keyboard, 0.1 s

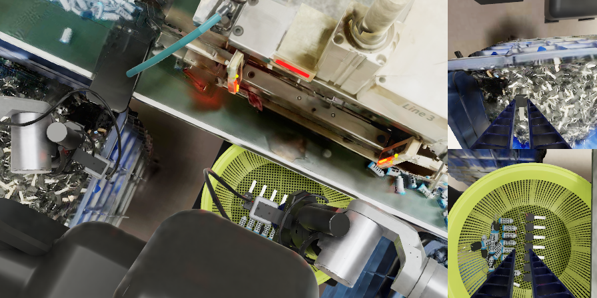R 104 1064 35, -38 91 17, 36 -2 93, 22. L -337 1160 173, 1 100 1, -46 1 -89, 19. Camera 1051, 0 99 16, 100 0 0

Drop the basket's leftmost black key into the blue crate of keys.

R> a6 f3 s1 q6 l2 x1 L> a14 f21 w5 q1 x19
